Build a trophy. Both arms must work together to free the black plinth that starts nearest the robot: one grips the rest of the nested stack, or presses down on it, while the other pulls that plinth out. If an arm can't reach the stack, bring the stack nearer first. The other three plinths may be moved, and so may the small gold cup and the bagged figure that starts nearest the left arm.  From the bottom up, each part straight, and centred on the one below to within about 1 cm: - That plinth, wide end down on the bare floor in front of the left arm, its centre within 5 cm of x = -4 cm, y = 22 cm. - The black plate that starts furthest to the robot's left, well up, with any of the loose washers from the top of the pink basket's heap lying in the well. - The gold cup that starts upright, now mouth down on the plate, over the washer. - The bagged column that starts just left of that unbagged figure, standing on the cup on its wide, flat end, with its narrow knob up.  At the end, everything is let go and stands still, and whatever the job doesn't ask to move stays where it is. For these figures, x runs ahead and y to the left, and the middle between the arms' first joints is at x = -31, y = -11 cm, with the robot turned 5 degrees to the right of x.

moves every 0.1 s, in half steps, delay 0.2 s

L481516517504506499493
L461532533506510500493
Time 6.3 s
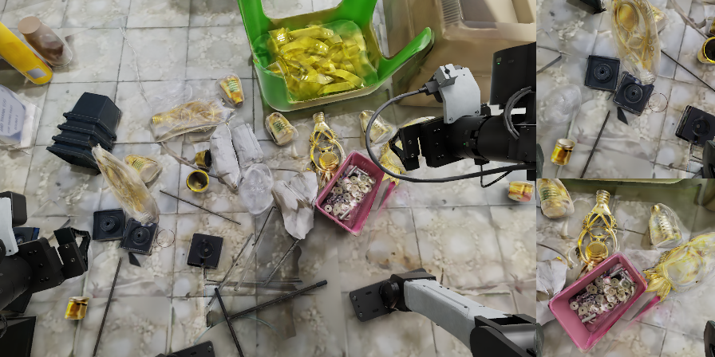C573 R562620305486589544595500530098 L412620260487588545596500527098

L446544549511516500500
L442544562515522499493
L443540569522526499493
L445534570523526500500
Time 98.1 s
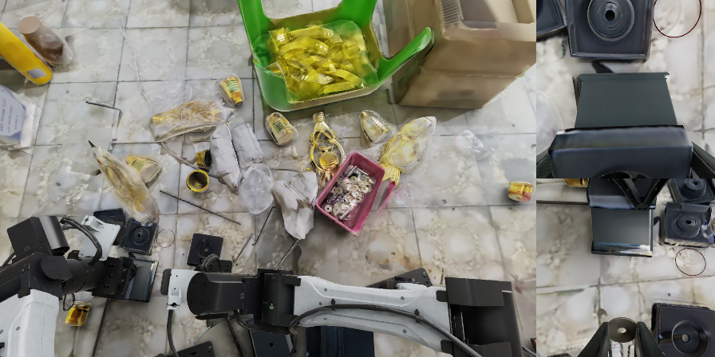C573 R454662242425566504505500600017 L414670251503600508599499486074

R473452499501502520490
R483468500502502513490
R493484502502502507490
R499492502
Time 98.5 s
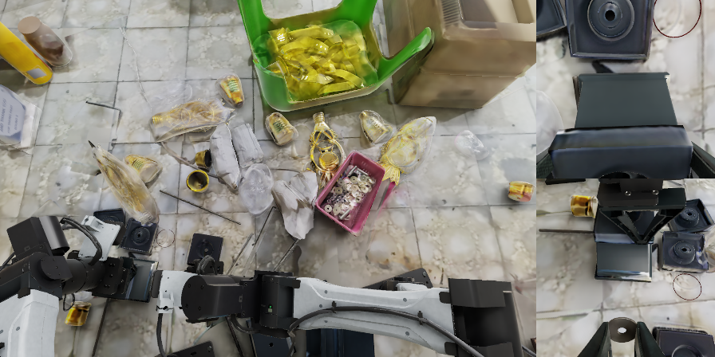C573 R449655242419558505506500600017 L414670251503600508599499486074

hold
hold
hold
L502500501
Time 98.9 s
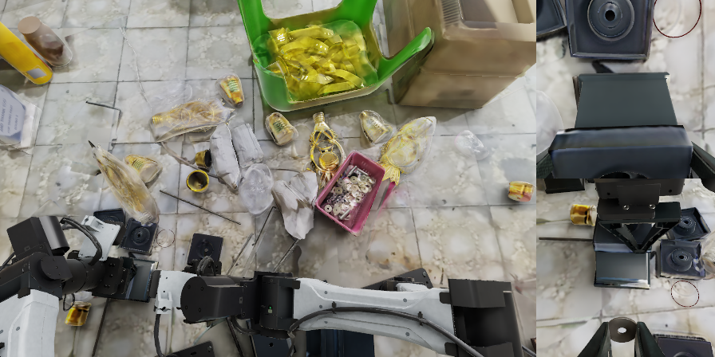C573 R449654242418557506507500600017 L414670251502600509599499486074

L504504501
L504508501
L504512501
L502512501
L503512499
L503512497500498500520
L503512497500498500520
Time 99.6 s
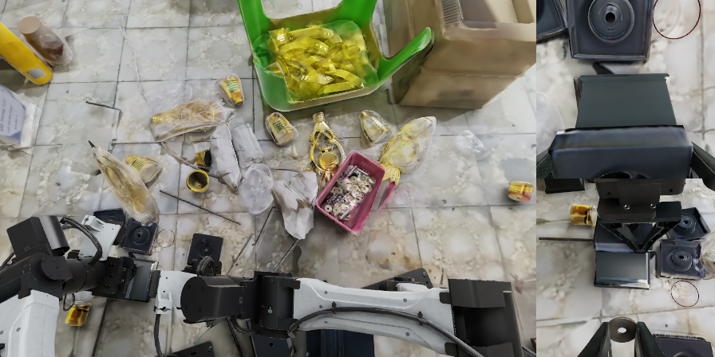C573 R449654242418557506507500600017 L414670251502600509599499486074

L503512497498498499517
L503512497
L503508499
L503508499
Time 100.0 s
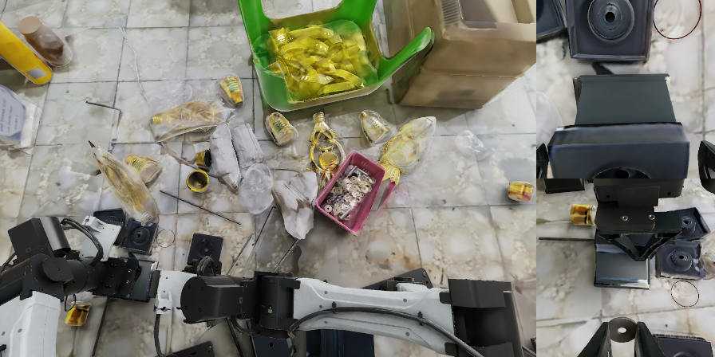C573 R449654242418557506507500600017 L414671251502600509599499486093

L500492500505500504500
L497476501511500506500
L489446500507504505500
L480422501499506502500
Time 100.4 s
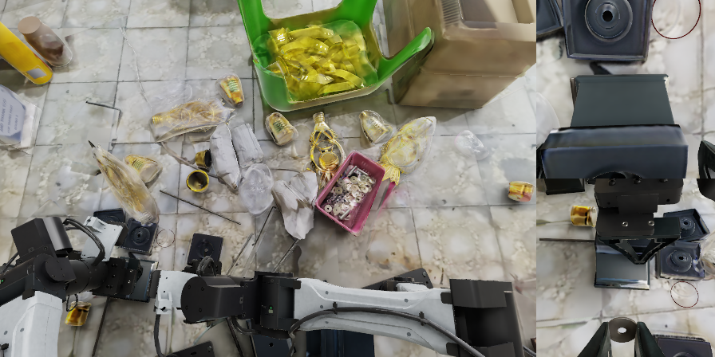C573 R449654242418557506507500600017 L415671251501599510599500487093

R501504498 L475412504492508497500
L455440488488518498500
L438480467482528496500
L430500458480534497500
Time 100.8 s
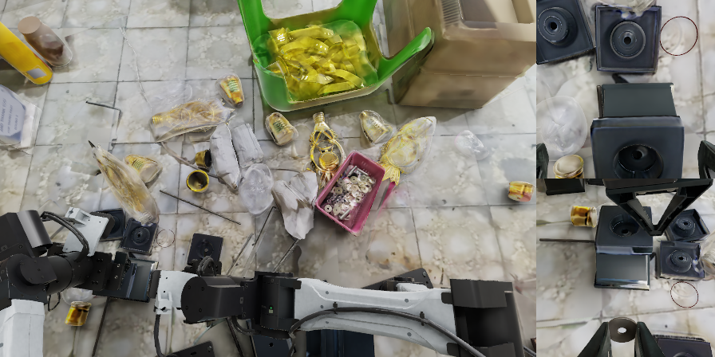C573 R449654242418557506507500600017 L410658256497599517599505484093

R478506501499500496490 L423502466484540498500
R456508503500500494490 L420498473489546500500
R439510505499500491490 L420500475491544501500
R430532505498500487490 L420506473491546501506
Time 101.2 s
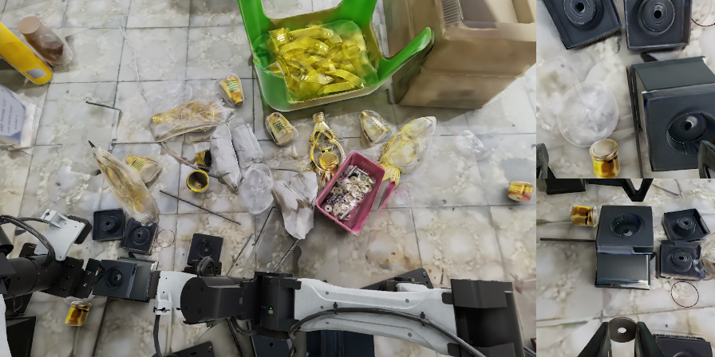C573 R447651242418556506507500600017 L397659252499599511596504472093

R437552505499500480490 L420512475491546501506
R440554506499500480490 L421516476493546502500
R432552505499500480490 L438538478493538502500
R423550506499500478490 L453558483495532502500
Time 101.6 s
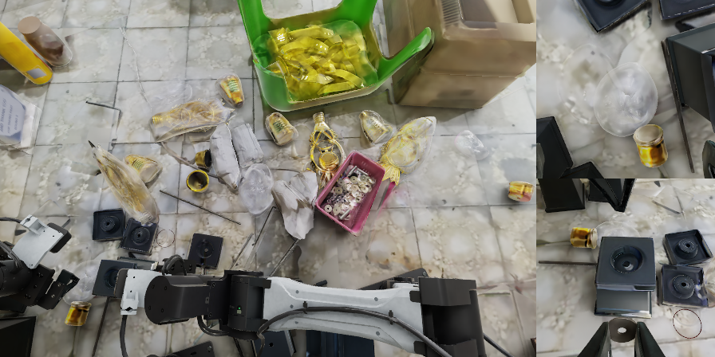C573 R435651243419558505507500600017 L384661249499600509589505455098

R440550506499500480490 L468552488497524503500
R447556506497498478490 L481566489496516501500
R454562505498500476490 L486566491497510501500
R447560506497498478490 L489568490497506501500
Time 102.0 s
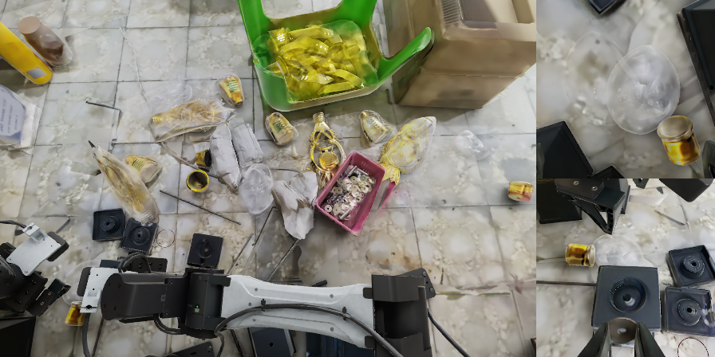C573 R425650244420560505507500600017 L380667248500600508584505445098

R468564506499498480490 L488548491
R486578503499498480490 L486540493
R494584504498500482490 L486536493
R488582504498500487490 L491540490
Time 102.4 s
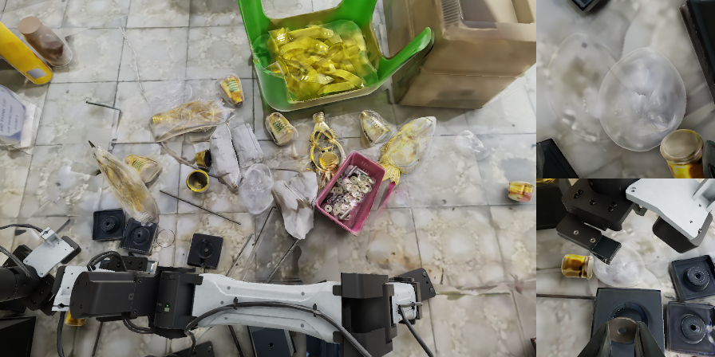C573 R417651244423564505507500600017 L381675248499600509582506443098

R486578503500498489490 L491538488
R484570503499500491490 L491534488
R484564503498498493490 L493532489
R482562504 L493530489494502498500
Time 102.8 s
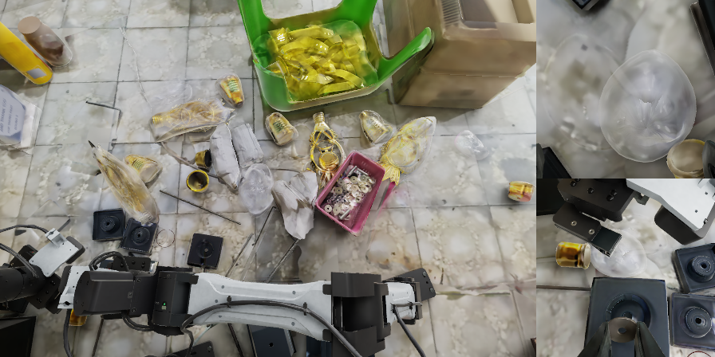C573 R417656244426567505507500600017 L381680248498600509582507443098

R480560503 L494532487494502498500
R479556505 L494528487494502498500
R479548505 L496524488494502498500
R482540504 L496518488494502498500
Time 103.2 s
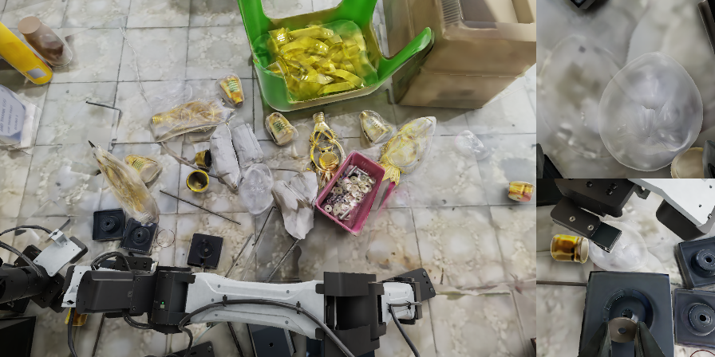C573 R417660244427568505507500600017 L381682248498600509582507443098

R482536504 L496516488494502498500
R483536505 L497514486492502497500
R483536505 L497514486492502497500
R488534504 L497512486494502498500
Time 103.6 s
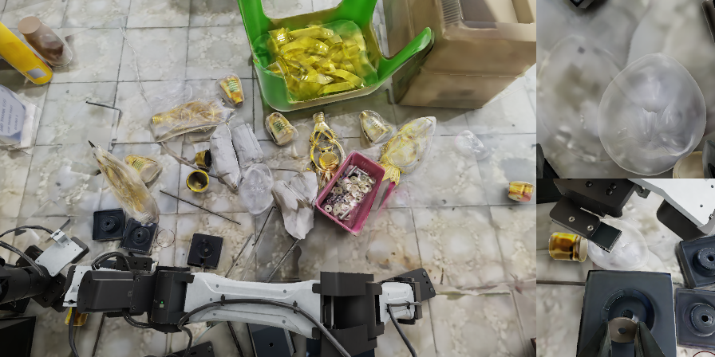C573 R416661244427568505507500600017 L380683248498600510582507443098

R492520505 L496506488
R495504502 L497502490
R496492501 L499500496
R498492499
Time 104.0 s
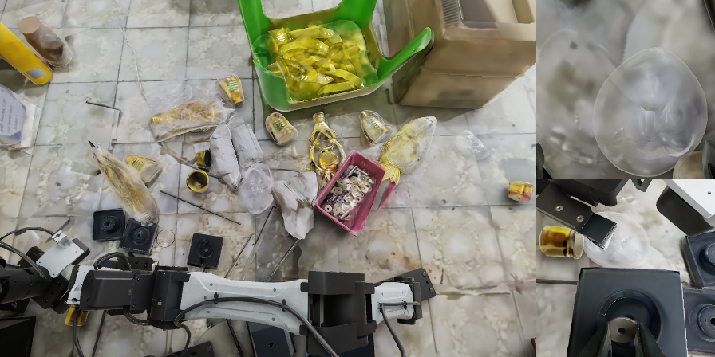C573 R415666244428569505506500600017 L380684246499600508582506442098

hold
hold
hold
hold
